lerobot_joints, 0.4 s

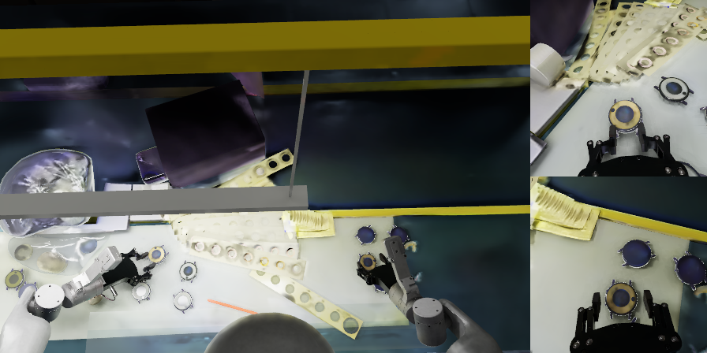R joints -47 61 0 -125 52 20 -14, 312 -275 42, 66 21 -72, 31 -95 0, 57. L joints 12 66 24 -80 -41 -17 -44, 350 319 26, 47 -70 -54, -83 -55 0, 29. Camera 79 12 1181, 40 -2 -92, -5 -100 0
{"right_j1.pos": -47.2, "right_j2.pos": 61.1, "right_j3.pos": 0.0, "right_j4.pos": -124.8, "right_j5.pos": 52.4, "right_j6.pos": 20.0, "right_j7.pos": -13.8, "right_grip.pos": 81, "left_j1.pos": 11.8, "left_j2.pos": 66.3, "left_j3.pos": 24.0, "left_j4.pos": -79.5, "left_j5.pos": -41.1, "left_j6.pos": -16.9, "left_j7.pos": -44.0, "left_grip.pos": 40}

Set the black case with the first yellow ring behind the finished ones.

{"right_j1.pos": -47.2, "right_j2.pos": 61.1, "right_j3.pos": 0.0, "right_j4.pos": -124.8, "right_j5.pos": 52.4, "right_j6.pos": 20.0, "right_j7.pos": -13.8, "right_grip.pos": 81, "left_j1.pos": 10.3, "left_j2.pos": 64.5, "left_j3.pos": 24.8, "left_j4.pos": -77.1, "left_j5.pos": -39.8, "left_j6.pos": -17.5, "left_j7.pos": -44.9, "left_grip.pos": 31}
